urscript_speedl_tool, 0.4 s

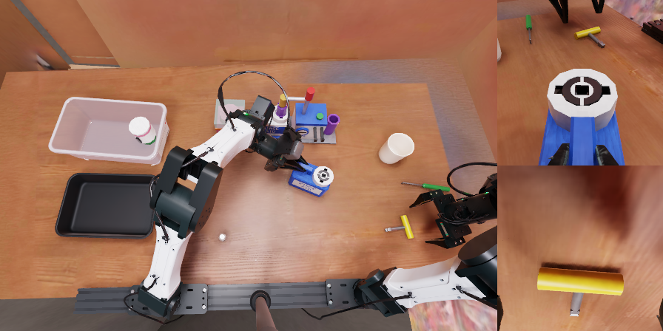R 462 752 115, -31 95 -7, 25 1 -97, 93. L 137 695 259, 86 34 -38, -40 0 -91, 14. Camera 801, -1 94 35, 100 1 0

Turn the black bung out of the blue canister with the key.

speedl(in_tool([-0.007, -0.002, 0.072, 0.02, -0.01, 0.11]), a=5) # right
rq_move(0) # right
speedl(in_tool([0.000, 0.000, 0.000, 0.00, 0.00, 0.00]), a=5) # left
rq_move(255) # left
